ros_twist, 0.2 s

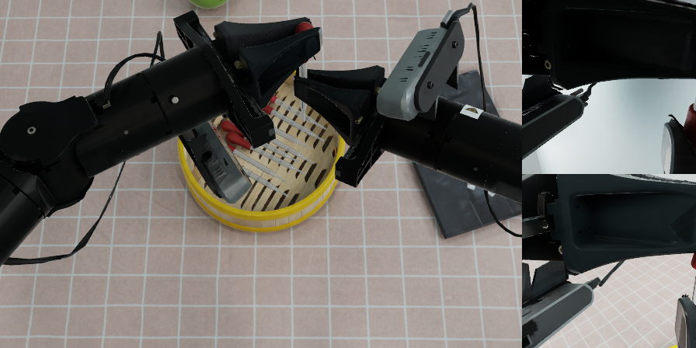R 262 -33 338, 50 85 -18, 82 -53 -20, 5. L 278 -22 386, 45 -89 -3, 86 44 -27, 10. Camera -14 6 865, 35 1 -94, -3 -100 -2

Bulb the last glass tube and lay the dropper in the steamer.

right_twist: {linear: {x: -0.004, y: -0.003, z: 0.012}, angular: {x: 0.00, y: 0.00, z: -0.02}}
right_gripper: {position: 0.000}
left_twist: {linear: {x: -0.002, y: -0.002, z: -0.005}, angular: {x: 0.00, y: 0.02, z: 0.02}}
left_gripper: {position: 0.000}
